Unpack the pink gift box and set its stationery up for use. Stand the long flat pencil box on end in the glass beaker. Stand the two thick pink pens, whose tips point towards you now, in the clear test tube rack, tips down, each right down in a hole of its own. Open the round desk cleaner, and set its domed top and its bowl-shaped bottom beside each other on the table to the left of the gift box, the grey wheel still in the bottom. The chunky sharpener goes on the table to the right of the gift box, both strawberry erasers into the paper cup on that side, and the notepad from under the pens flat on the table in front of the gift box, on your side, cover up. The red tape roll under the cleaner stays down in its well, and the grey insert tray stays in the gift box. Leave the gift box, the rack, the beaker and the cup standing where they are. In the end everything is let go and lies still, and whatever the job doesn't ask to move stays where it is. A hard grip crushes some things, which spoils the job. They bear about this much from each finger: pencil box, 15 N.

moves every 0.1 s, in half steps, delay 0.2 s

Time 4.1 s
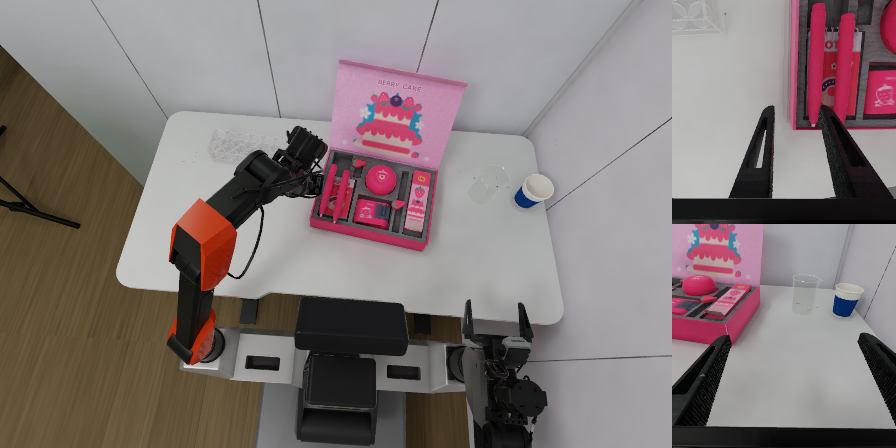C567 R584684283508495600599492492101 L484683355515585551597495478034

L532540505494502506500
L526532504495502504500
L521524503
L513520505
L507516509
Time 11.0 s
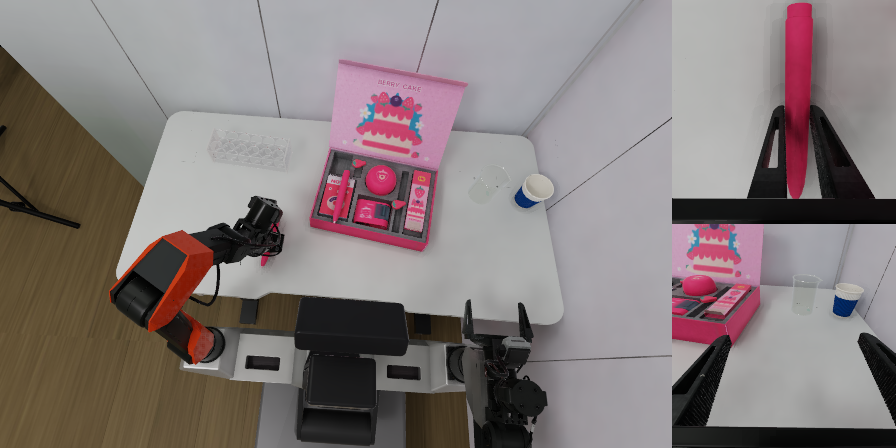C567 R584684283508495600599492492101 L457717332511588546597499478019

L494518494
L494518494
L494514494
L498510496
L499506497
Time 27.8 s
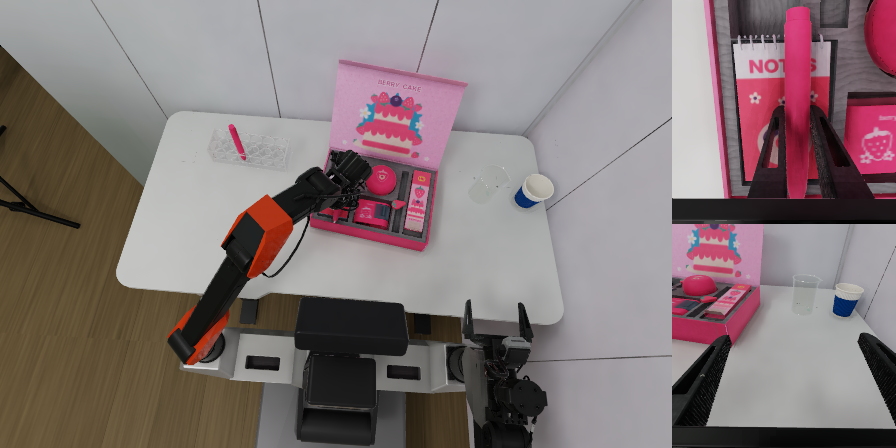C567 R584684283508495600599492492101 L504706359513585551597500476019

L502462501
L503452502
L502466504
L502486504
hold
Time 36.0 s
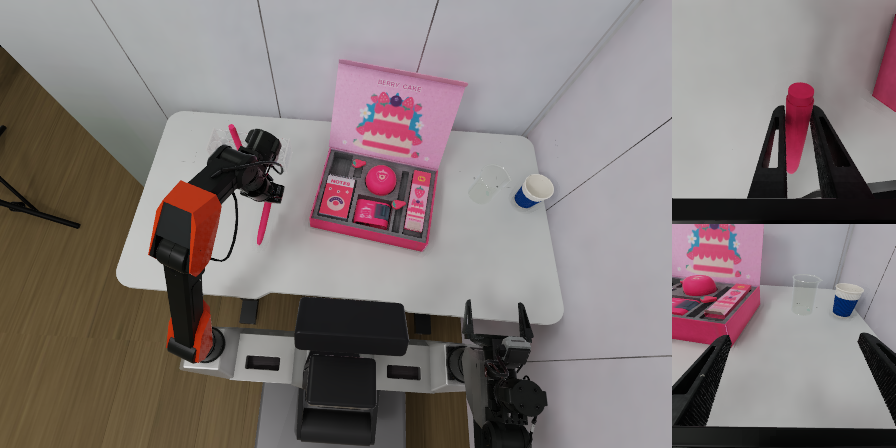C567 R584684283508495600599492492101 L457700355508595530597499476018

L492452542538498490490
L492454542538500490490
L492454542538500490490
L489456542537500492490
L489456542537500492490
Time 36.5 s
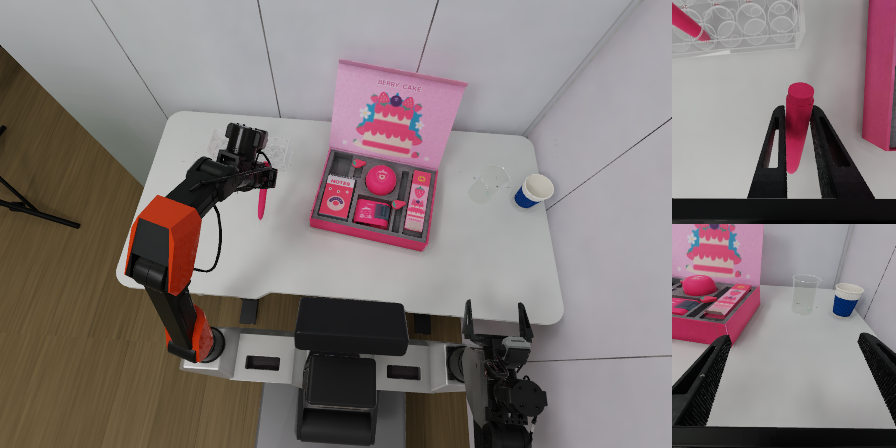C567 R584684283508495600599492492101 L455688367517578560597498475018

L491458543538498490490
L491458543538500490490
L492460544538500490490
L491460546537500489490
L492468542533500492490
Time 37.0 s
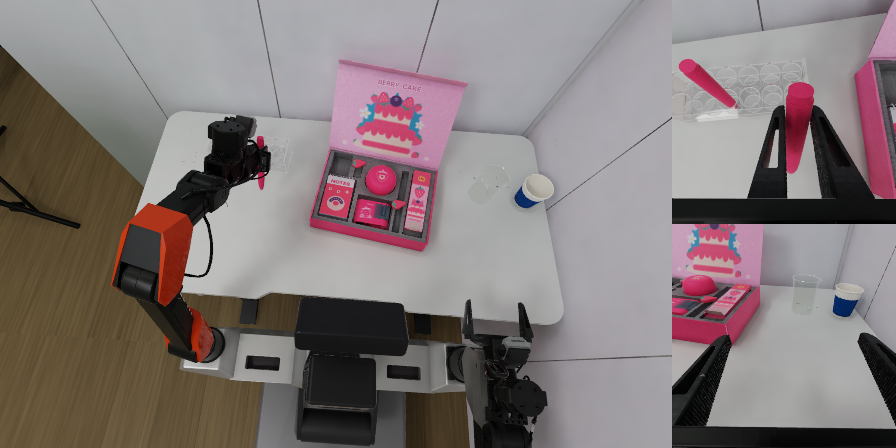C567 R584684283508495600599492492101 L454677379522551583597499475018

L491478539527500493490
L495492532519500495490
L496502519511500497490
L497502517511500497490
L497502517511500497490
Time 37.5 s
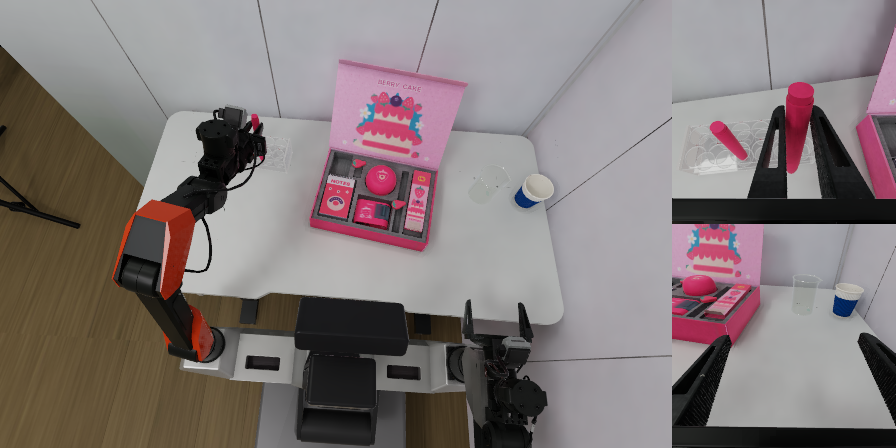C567 R584684283508495600599492492101 L452668388525526593597499475018

L496506519510500499490
L497506517508500498490
L498504515508500498490
L498504515508500498490
L498504515508500498490
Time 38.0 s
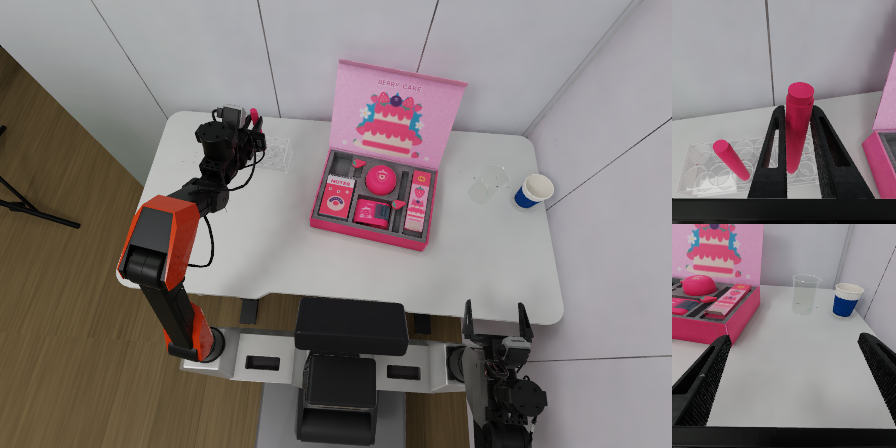C567 R584684283508495600599492492101 L452667392525516595597499475018

L498506508
L499506502
hold
hold
hold
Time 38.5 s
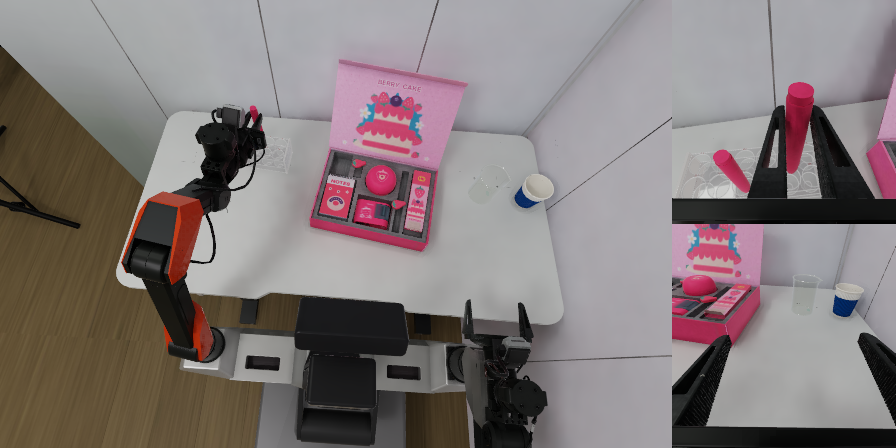C567 R584684283508495600599492492101 L451668394525512596597499475018

L498514499
L498528499
L497542501
L497548501
L498548499
L498550499
L500548500
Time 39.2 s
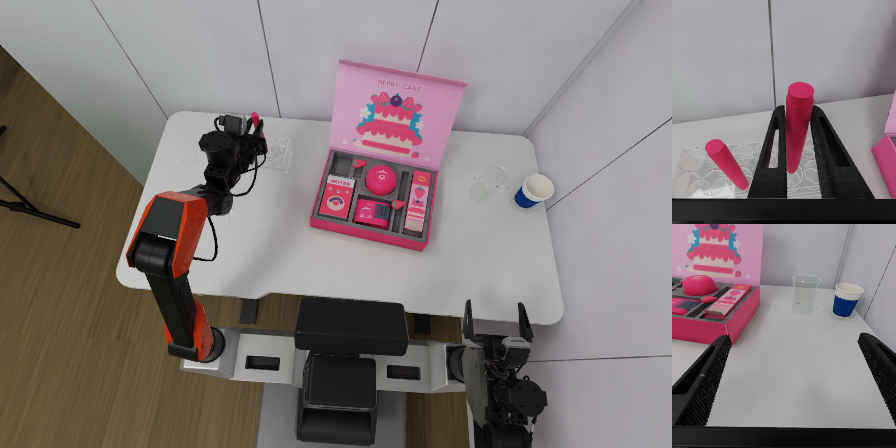C567 R584684283508495600599492492101 L451674394525511596597499475018

L500542500
L500534500
L500520500
L500518500
L500514500
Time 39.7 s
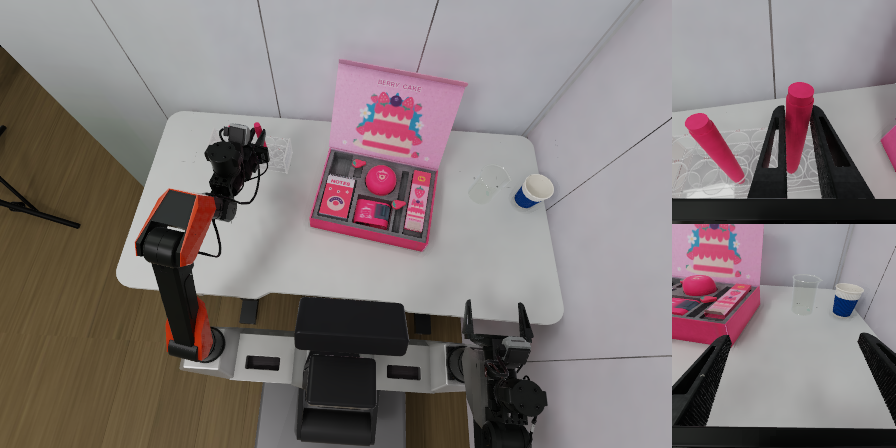C567 R584684283508495600599492492101 L451683394525512596597499475018

L500518500
L500520500
L500520500
L500520500
L500512500
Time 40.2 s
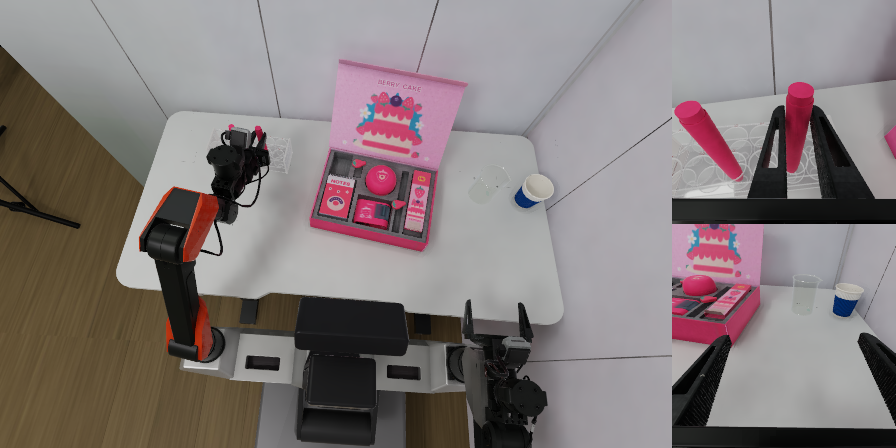C567 R584684283508495600599492492101 L451686394525511596597499475018

L500506500
hold
hold
L500502500500500500522
L500502500500500500522
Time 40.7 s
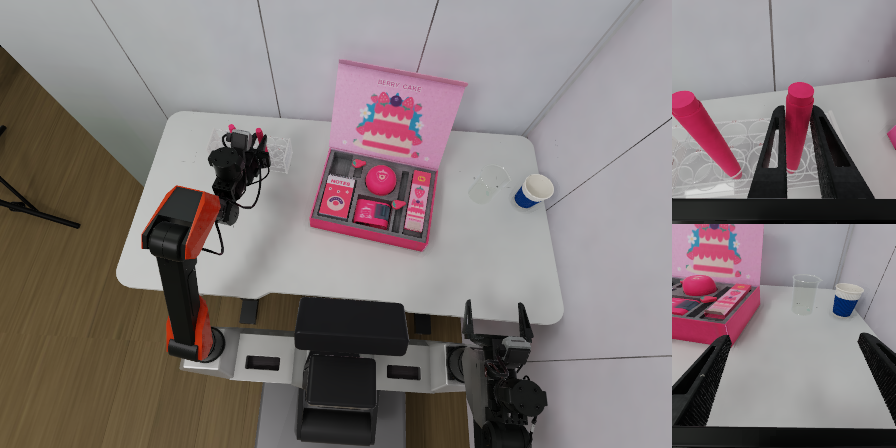C567 R584684283508495600599492492101 L451688394525512596597499475018

L500502500500500500515
hold
hold
hold
hold
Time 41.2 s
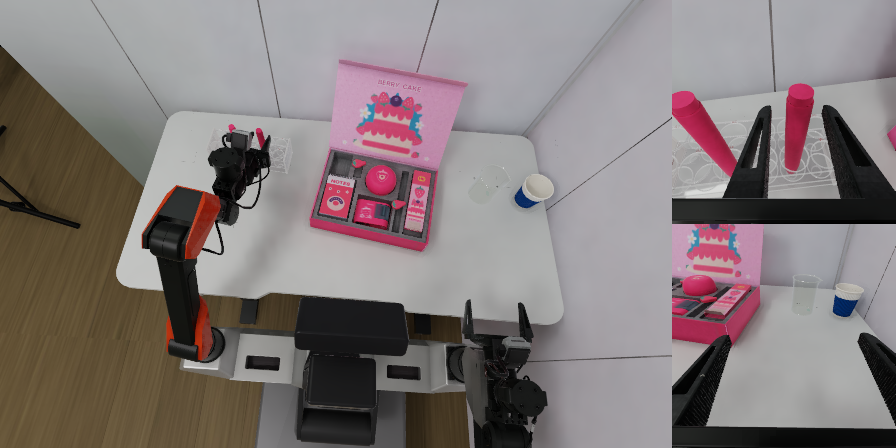C567 R584684283508495600599492492101 L451688394525512596597499475039

L496498472
L490494446
L505490433492500502500
L523484434486500504500
L547486440479502504540
L559488444476502505540
L548484461485502503533
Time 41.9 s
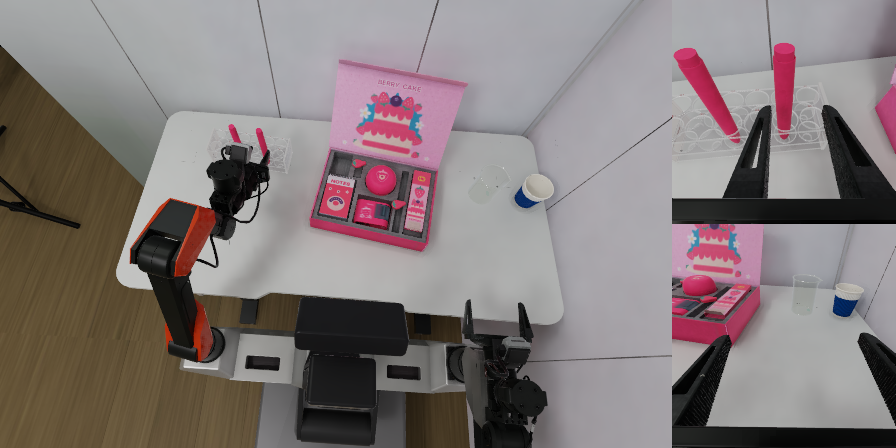C567 R584684283508495600599492492101 L452690382524522595597500476047

L554482464485502503514
L558492460476500505505
L562486462479502504500
L563484465482502503500
L565490461476502505500
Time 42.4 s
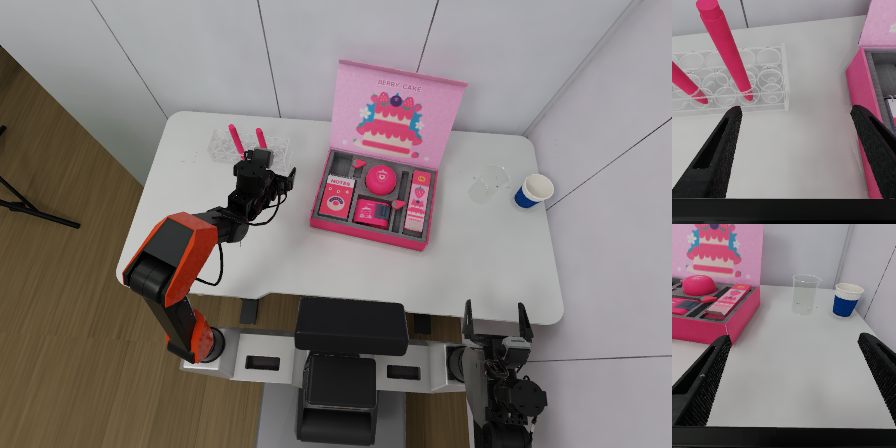C567 R584684283508495600599492492101 L464691371521543588597500477087

L561492464479502504500
L563492468479502504500
L566502462474500505500
L562502469478502506500
L564506470478502506500
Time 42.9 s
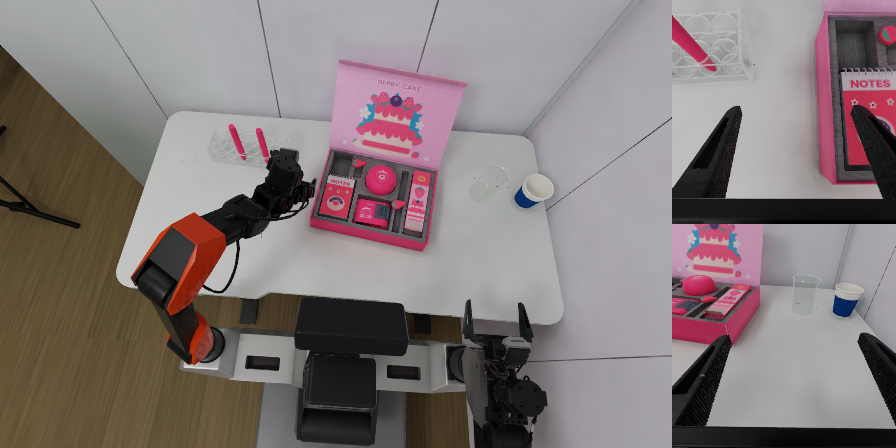C567 R584684283508495600599492492101 L477690362518562577597499478087

L567512470474500505500
L562512474478502506500
L557514482481502505500
L551516484481500505500
L547518488482500503500
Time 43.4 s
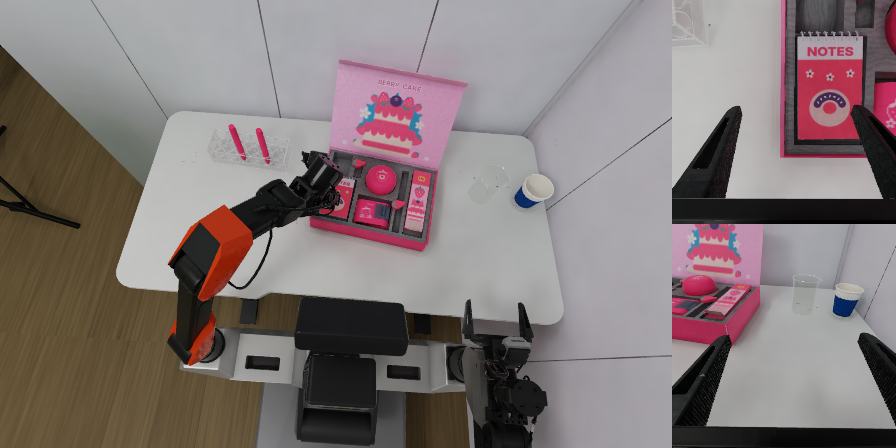C567 R584684283508495600599492492101 L491693355514577562598500478087

L538516490485502503500
L526508495492500502500
L518508501
L510510506
L505512508
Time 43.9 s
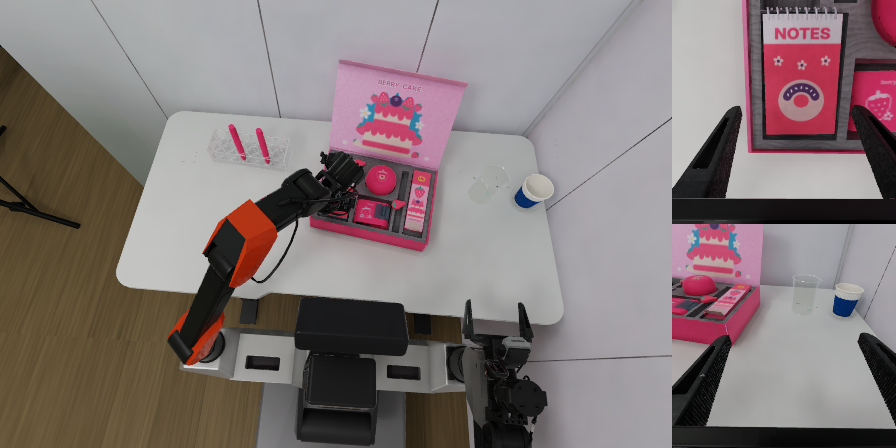C567 R584684283508495600599492492101 L498698353511585551598501478087

L505512508
L503512506
L503514506
L500512507
L500508504
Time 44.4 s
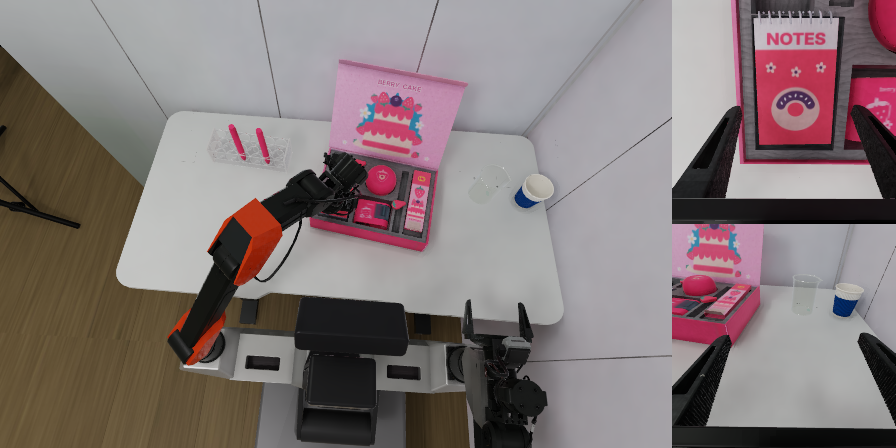C567 R584684283508495600599492492101 L500700354511585552598500478087

hold
hold
hold
L503510506
L505520512
L504526514
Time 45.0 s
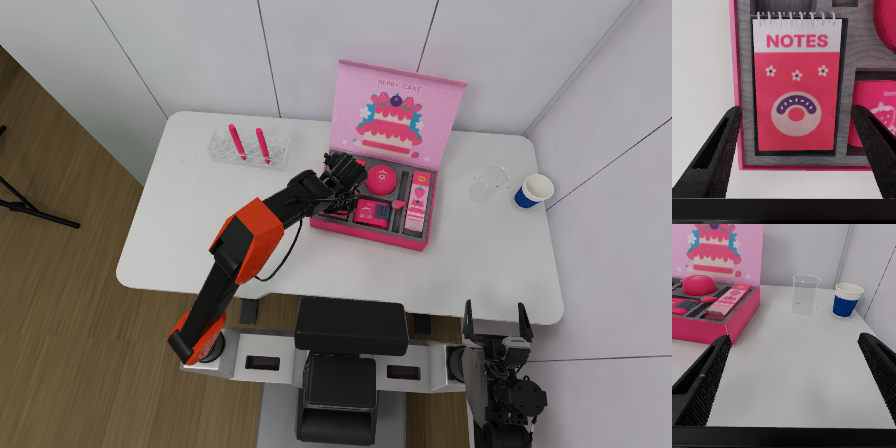C567 R584684283508495600599492492101 L500702355511585552598500478087

L502526513
L503520511
L501516510
L500510507
L501506503
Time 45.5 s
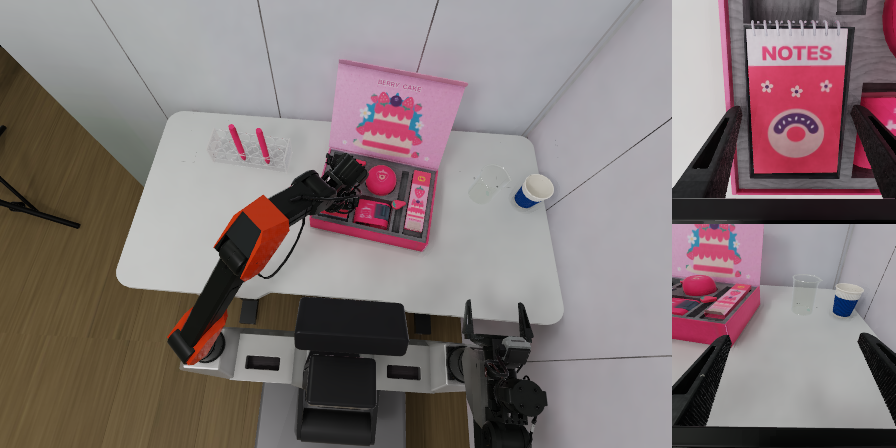C567 R584684283508495600599492492101 L501707358511585552598500478087

L499504502
L500504500
L500504500500500500477
L500504500500500500477
L498504499498500499488
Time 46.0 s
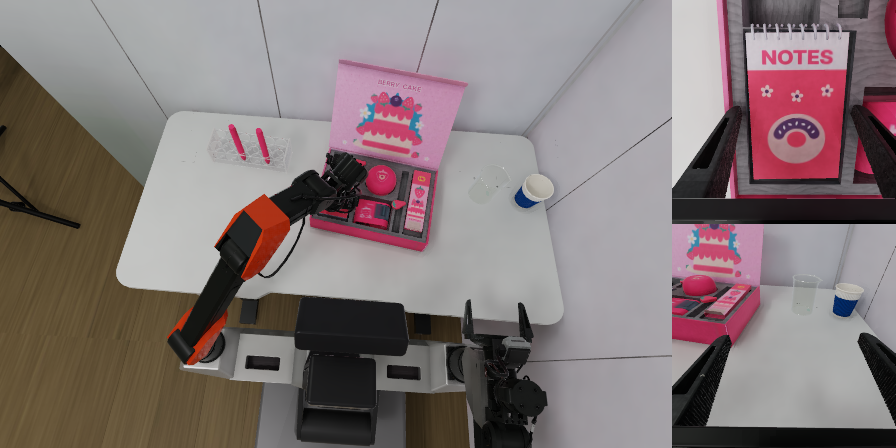C567 R584684283508495600599492492101 L502707359512585552598500478082

L498504499498500499490
L499504497499500502490
L498504499499500502490
L500492500
L500480500
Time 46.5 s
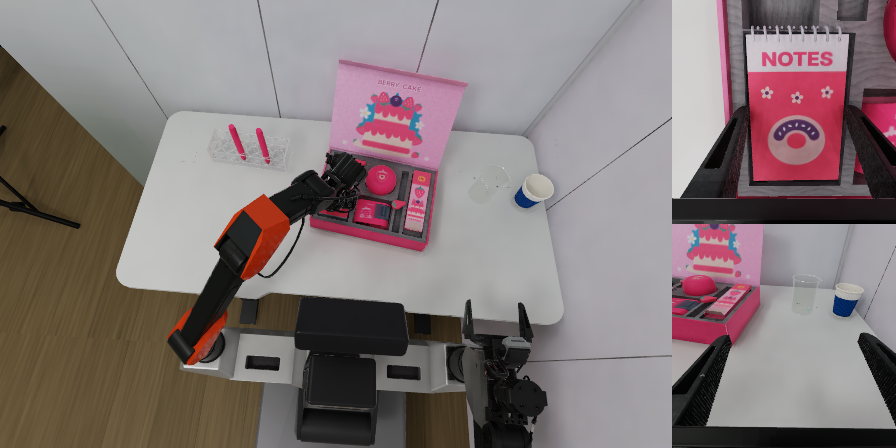C567 R584684283508495600599492492101 L502707359512585552598499478075

L500458500
L502438501
L506448506505500496490
L506470506506500494490
L502484504
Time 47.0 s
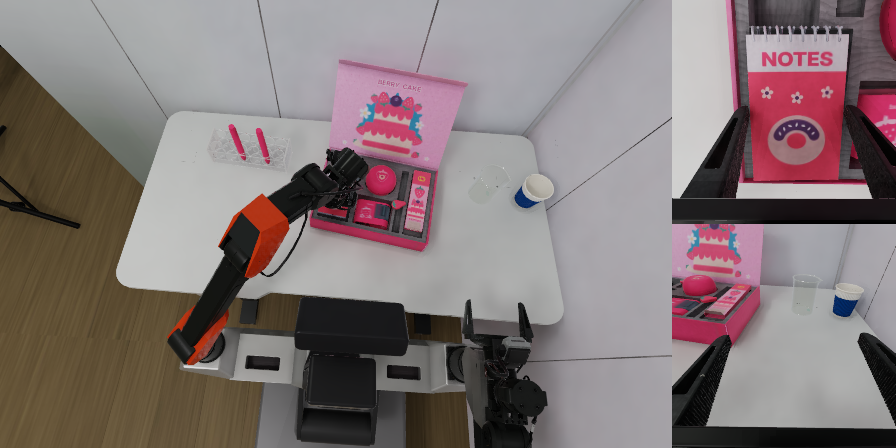C567 R584684283508495600599492492101 L501702358510586549598501478075

L501488503
L502486504
L502486504
L501490503
L499492502
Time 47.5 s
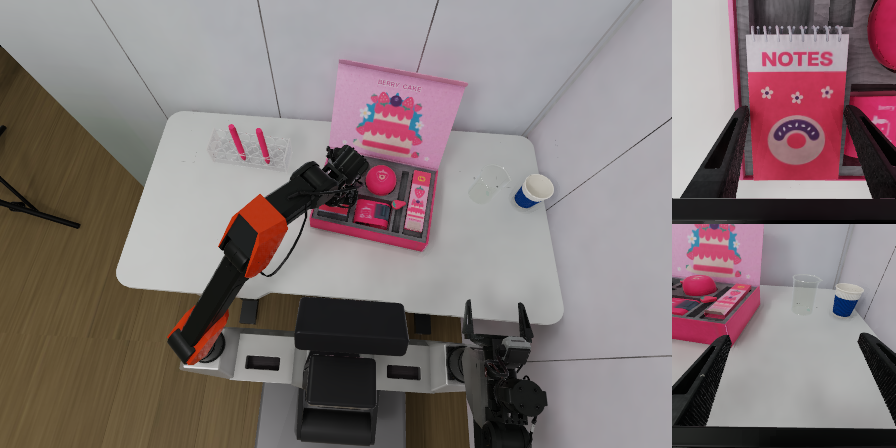C567 R584684283508495600599492492101 L501701358511586550598501478075

L499492502
L500496500
hold
hold
hold
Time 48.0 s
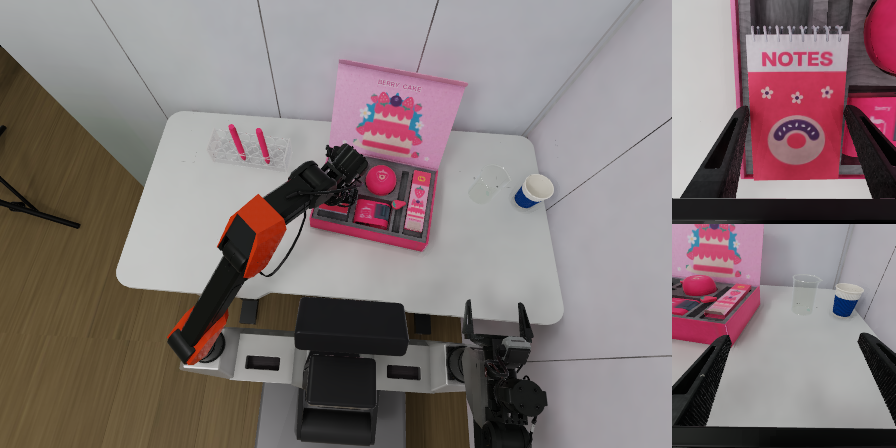C567 R584684283508495600599492492101 L501700359512585551598500478075

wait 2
L490496473
L479494446
L472488425
L484490449
L487496451
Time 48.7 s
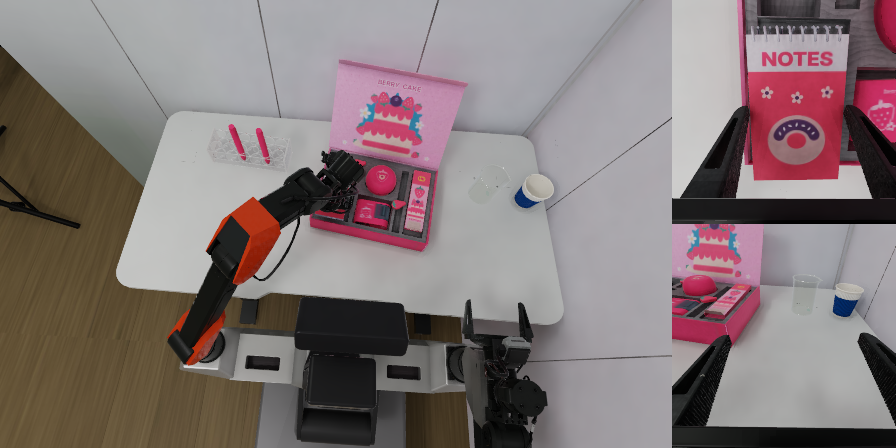C567 R584684283508495600599492492101 L498699353511585551598500479075

L486498441
L481498422
L492492451
L496496451
L497502438500502500490
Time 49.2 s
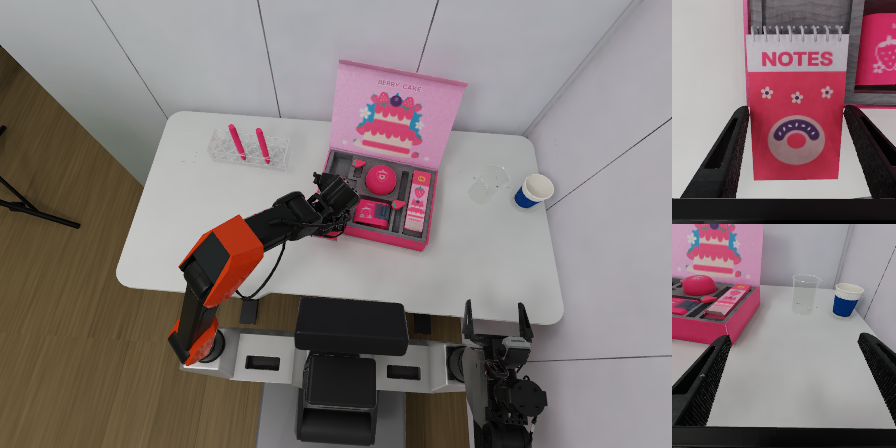C567 R584684283508495600599492492101 L494698338512585551598500478075

L497504422
L509506426
L521518429
L521522441
L529534455
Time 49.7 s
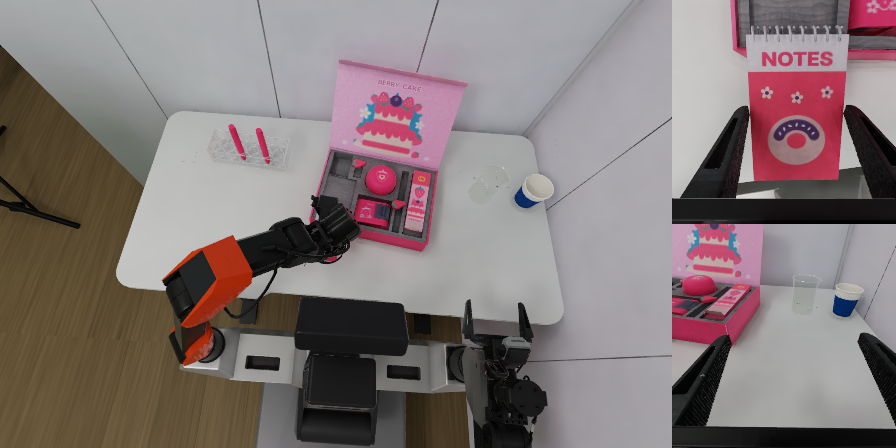C567 R584684283508495600599492492101 L495698324512585551598499478075

L541546466
L537548473
L531554486499504506490
L530550497
L526546499
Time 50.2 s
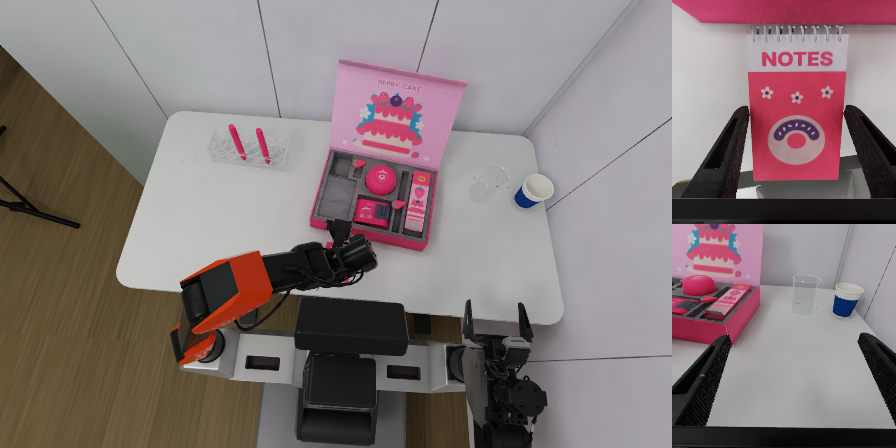C567 R584684283508495600599492492101 L502706315513585551597499477075

L520540498
L513534498
L509530501
L504528500
L504524500
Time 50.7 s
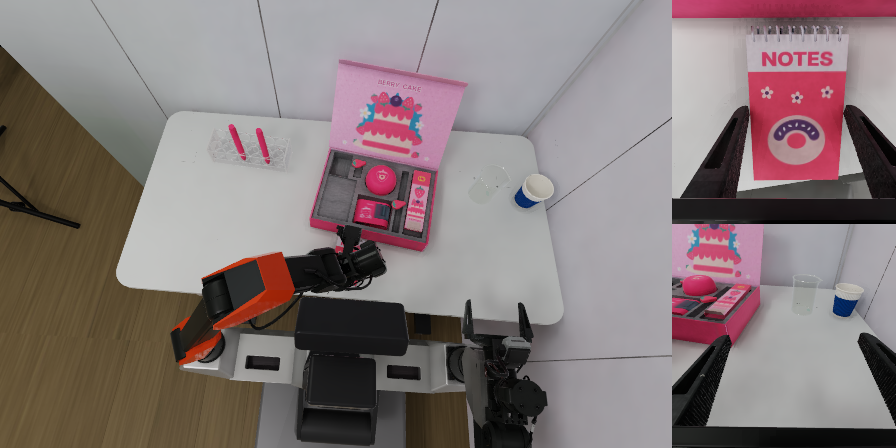C567 R584684283508495600599492492101 L508714315513585551597499476075

L503522499
L504520500
L503520499
L503520499
L501514498
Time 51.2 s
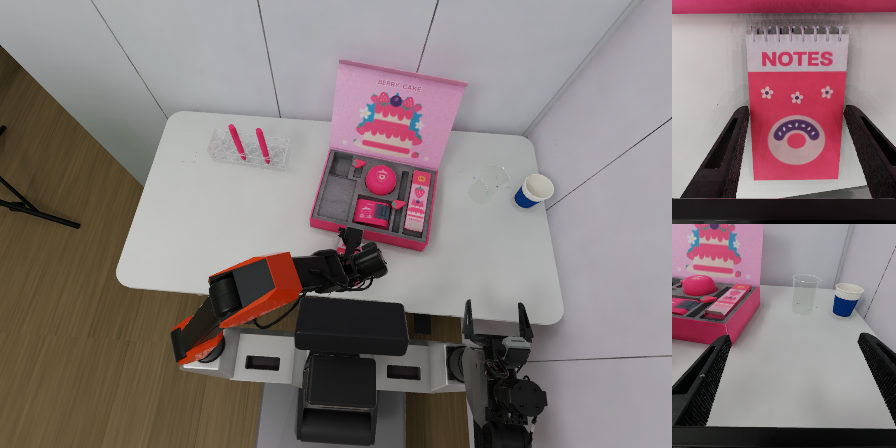C567 R584684283508495600599492492101 L509718316513585551597500476075

L499508497
L501506498
L501506498
L501506498
L499506497
L499504497
hold
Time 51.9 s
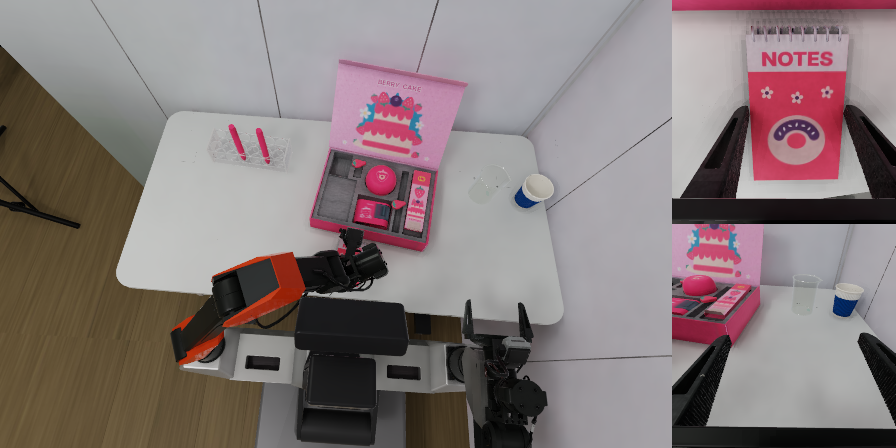C567 R584684283508495600599492492101 L509720316513585551597500476075

hold
hold
L500502500500500500518
L500500500500500500518
L500500500500500500512
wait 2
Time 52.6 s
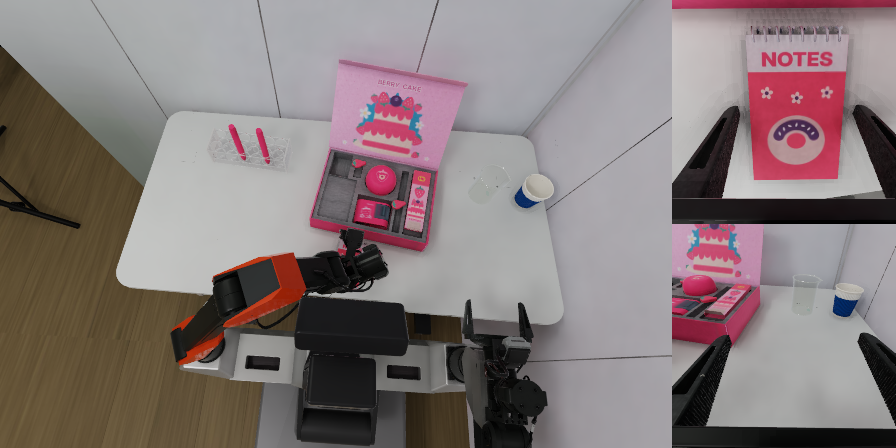C567 R584684283508495600599492492101 L509720315513585551597500476091

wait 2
L499476495
L497452489
L509436508509504493500
L519430530515508490500
L524436558518510490500
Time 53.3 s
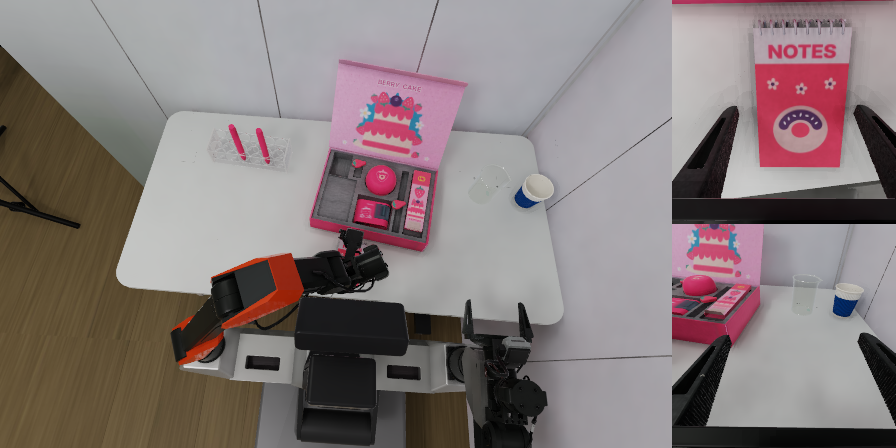C567 R584684283508495600599492492101 L508717314511585551597502476092

L528440579521510489500
L525450584522508487500
L522462576518508490500
L519468569517506491500
L522474573517506491500
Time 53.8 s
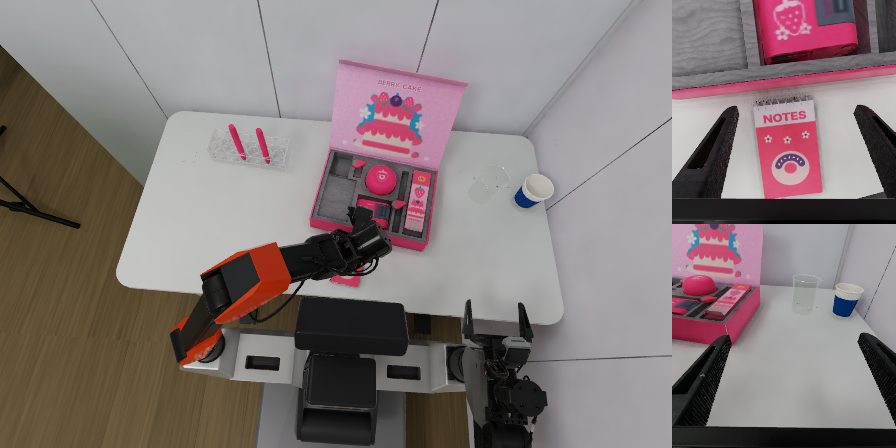C567 R584684283508495600599492492101 L515703328524575562594500465092

L523482574517508491500
L522484573516508493500
L521490571516506493500
L521494563514506492500
L515502553510504494500
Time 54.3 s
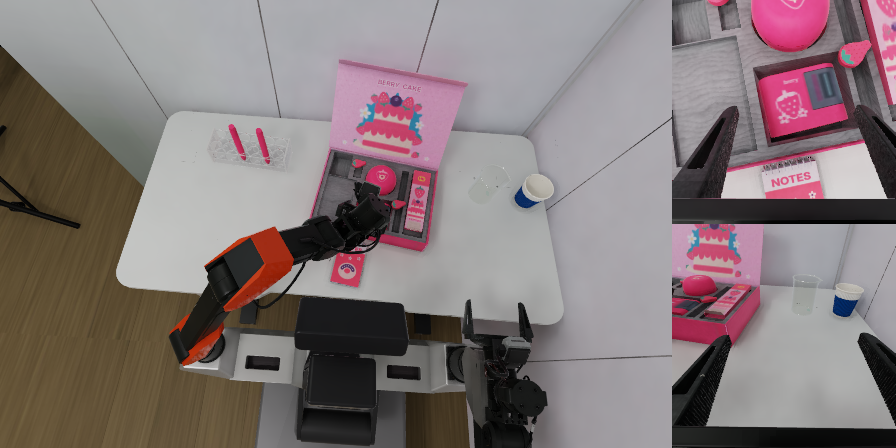C567 R584684283508495600599492492101 L521698345533563570591500458092

L511502544509504496500
L511498537508504498500
L509502528
L507506523
L505508519
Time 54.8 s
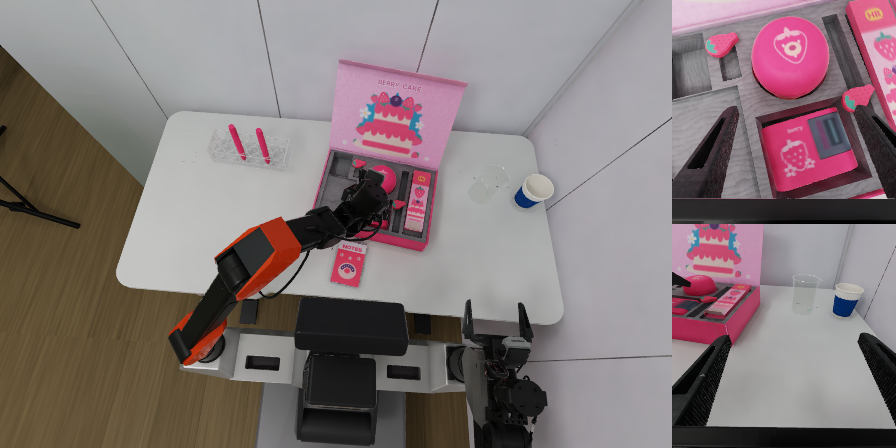C567 R584684283508495600599492492101 L525698355538556574589500454092

L503506518
L504504516
L504504516
L504504516
L500502512
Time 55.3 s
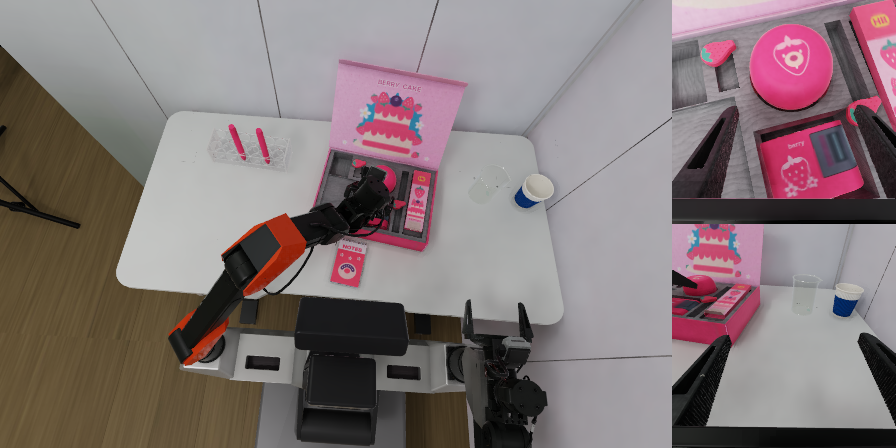C567 R584684283508495600599492492101 L527700359539555574589500454092

L498498508
L499496506
L497496505
L497496505
L497498505
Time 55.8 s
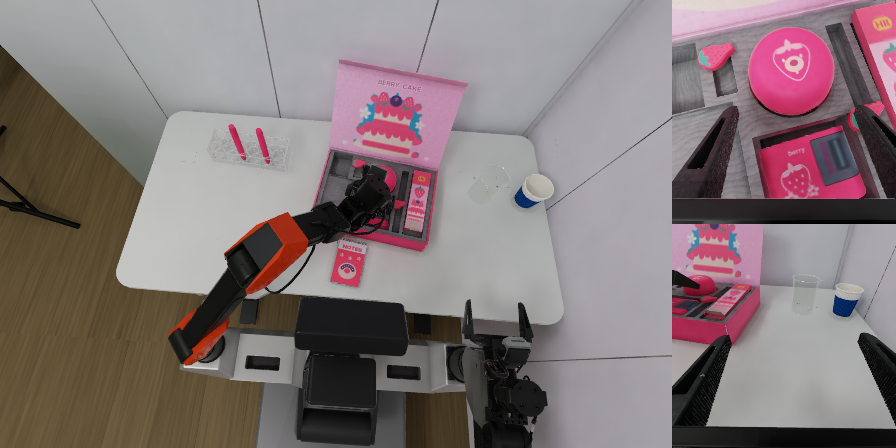C567 R584684283508495600599492492101 L527701360539555574589500454092

L498498503
hold
hold
L506506513
L513516526
L516524532
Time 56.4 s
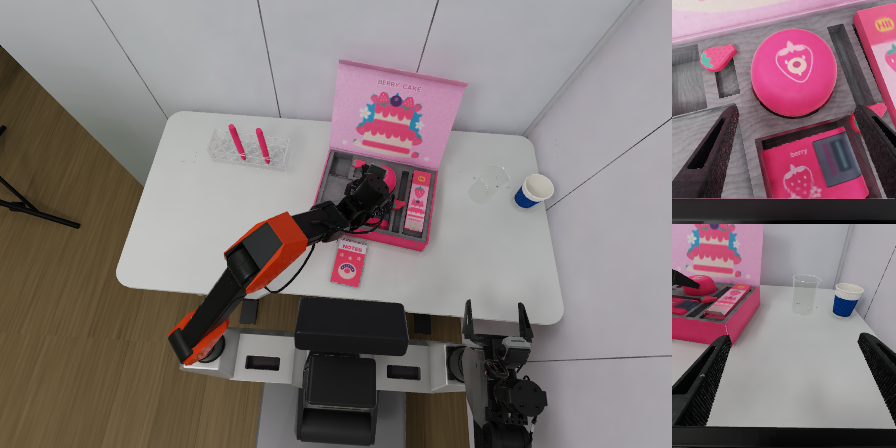C567 R584684283508495600599492492101 L527700361539555574589500454092

L514530531
L515524530
L513520529
L510516522
L509514517
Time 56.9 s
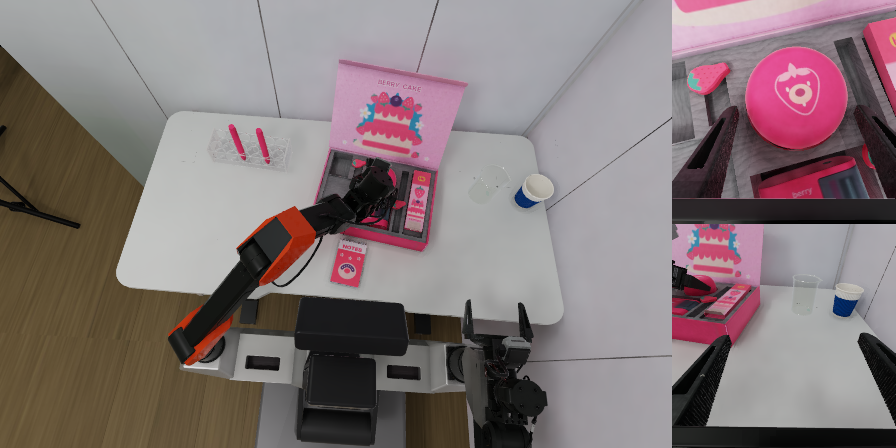C567 R584684283508495600599492492101 L531705368539555574589500454092

L506508510
L504506505
L502504501
hold
L500502500498500499480
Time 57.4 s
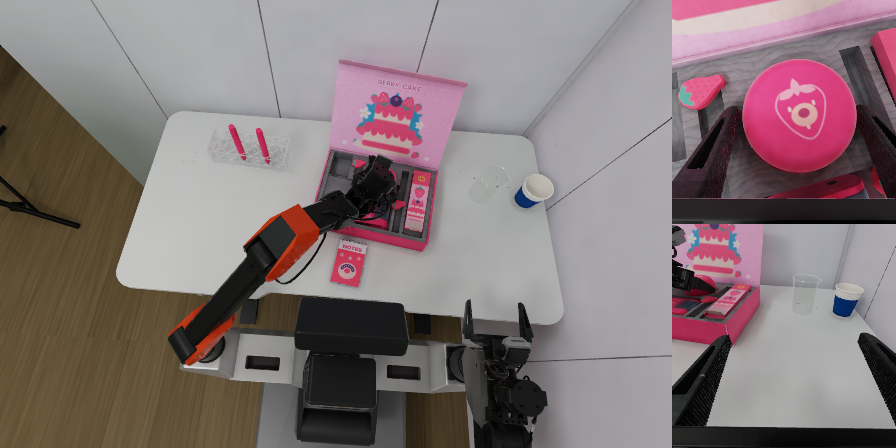C567 R584684283508495600599492492101 L532707371539555574589500454092

L500502500498500499480
L500502500500498500489
L500502500500498500489
L500502500500500500489
L500488500
L500476500
L502450501
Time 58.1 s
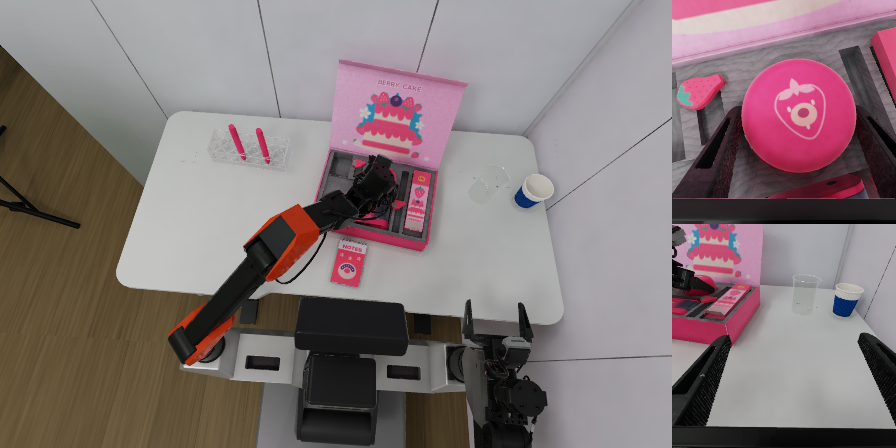C567 R584684283508495600599492492101 L532707371539555574589500454084

L503428502
L505442503
L504466505503500495490
L499488502
L499490502
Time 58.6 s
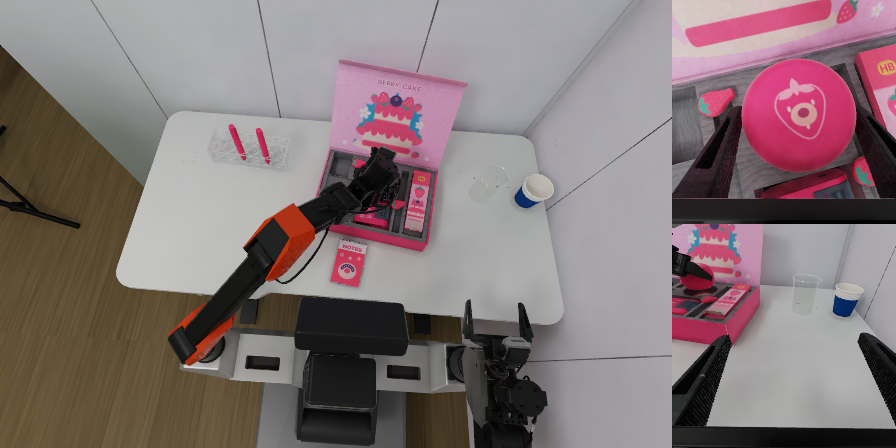C567 R584684283508495600599492492101 L532699371538556573589500454084

L499492502
L502492501
L500494500
L500496500
L500494500
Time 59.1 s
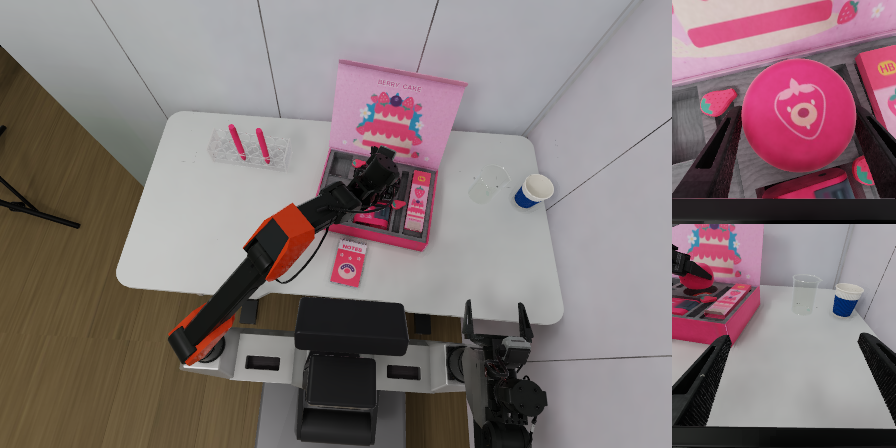C567 R584684283508495600599492492101 L532699371538556573589500454084

L500496500
hold
L473484495
L446472489
L428462488
L450470494
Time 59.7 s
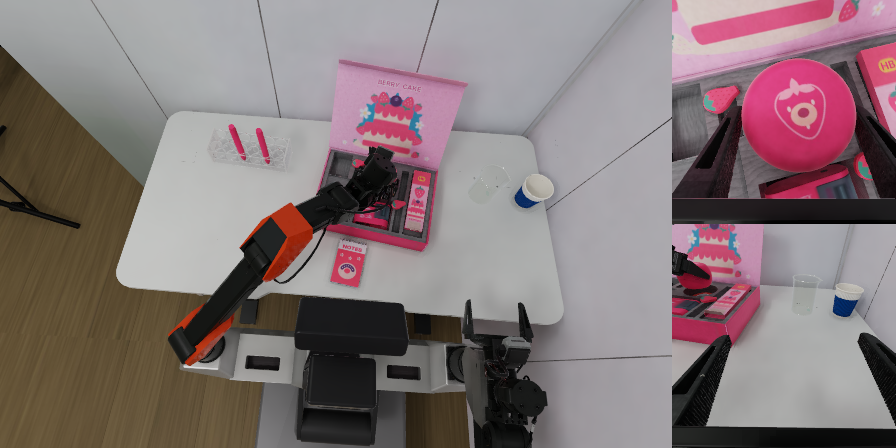C567 R584684283508495600599492492101 L529698370539556573589500453084

L451480492
L443484487
L428484485
L451478492
L450482491
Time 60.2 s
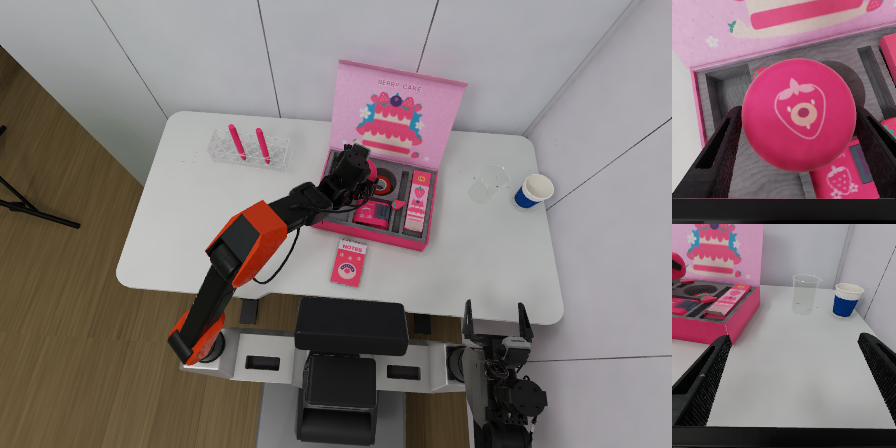C567 R584684283508495600599492492101 L515692367539556573589500454084

L440492488
L424492487
L448490493
L450496491
L441506486
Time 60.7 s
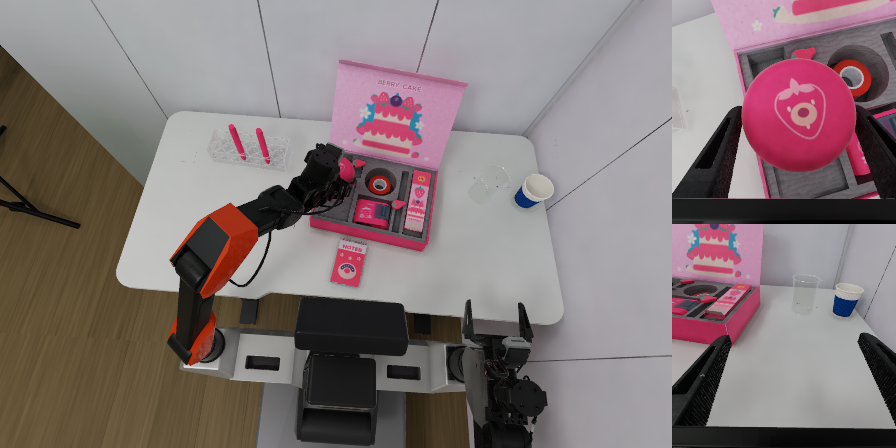C567 R584684283508495600599492492101 L500688365539556574589499454084

L423506485
L448500493
L451510492
L444524488
L428534485
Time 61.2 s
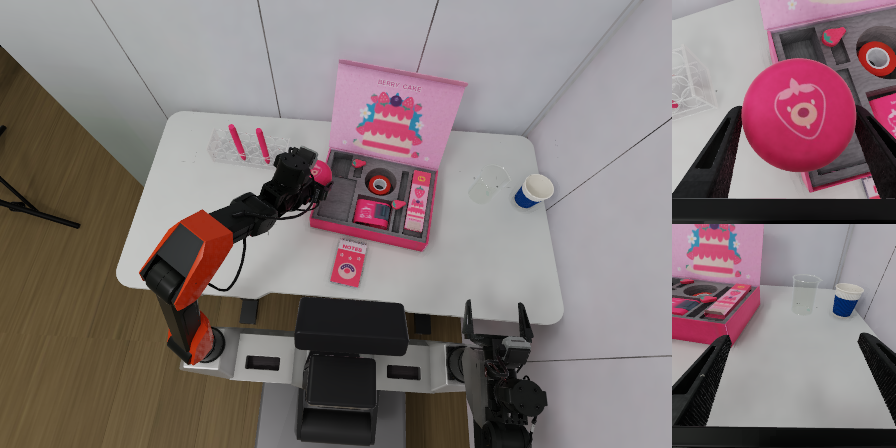C567 R584684283508495600599492492101 L487688362539555574589499454084

L434542489
L443552490
L449560488
L459566490
L469564493
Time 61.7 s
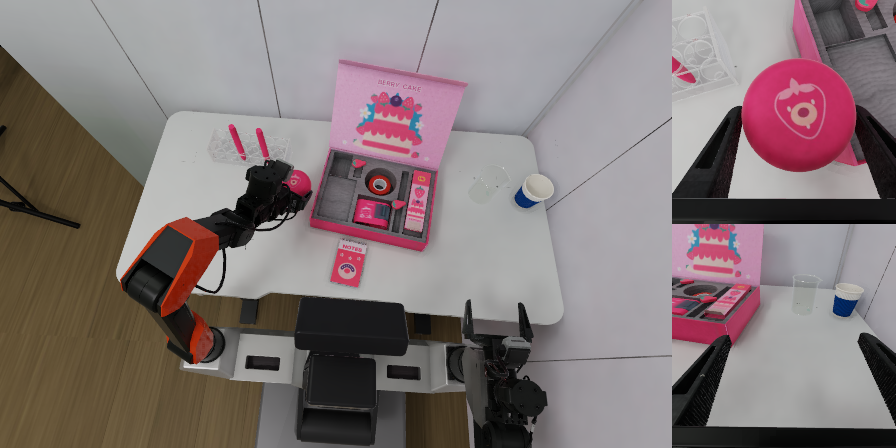C567 R584684283508495600599492492101 L473697360539555574589499454084

L478562494
L482552494
L489540498
L494534499
L497532498
